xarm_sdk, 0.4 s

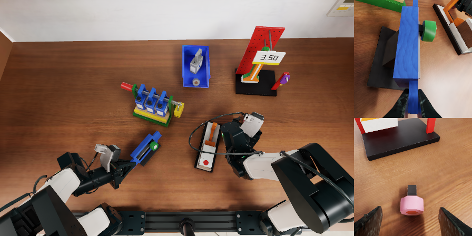R 336 -219 37, 76 -43 -48, -50 -87 -1, 60. L 185 199 49, 44 -75 -50, -56 -66 50, 8. Camera 56 36 790, 37 1 -93, -1 -100 -1
right.set_servo_cartesian([335.7, -219.0, 36.8, -179.2, -61.3, -30.5])
right.set_gripper_position(548)
left.set_servo_cartesian([185.5, 198.8, 48.8, 135.0, -45.0, -5.0])
left.set_gripper_position(73)

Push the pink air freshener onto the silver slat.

right.set_servo_cartesian([349.4, -227.5, 14.0, -181.2, -59.9, -27.7])
right.set_gripper_position(539)
left.set_servo_cartesian([183.6, 199.6, 46.0, 135.6, -43.5, -5.5])
left.set_gripper_position(0)
